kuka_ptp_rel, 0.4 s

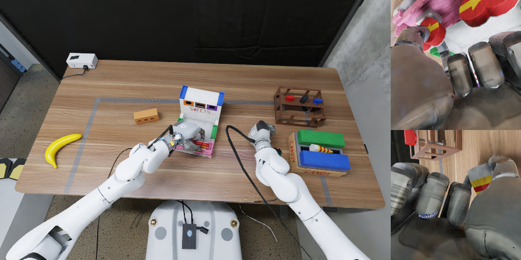R joints -55 -43 -24 -114 -106 10 46, 545 -307 47, 31 -77 -55, -95 -31 -9, 31, tips -63 -144 230, -61 -186 231, -28 -145 132, -7 -147 129, 13 -153 122. L joints 38 40 47 -108 37 12 -21, 506 -24 57, -2 -27 -96, 98 -20 4, 13, tips -63 156 215, -64 178 217, -33 152 123, -12 153 120, 8 159 113. Camera 157 1 848, 46 0 -89, 1 -100 0

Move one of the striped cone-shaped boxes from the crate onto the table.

R: PTP_REL {A1 0.01, A2 1.22, A3 -1.55, A4 3.53, A5 -1.97, A6 -1.83, A7 -2.37}
R: GRIP(47.9)
R: SET_thumb({thumb_x -0.7, thumb_y 1.4, thumb_z 0.3})
L: GRIP(0.0)
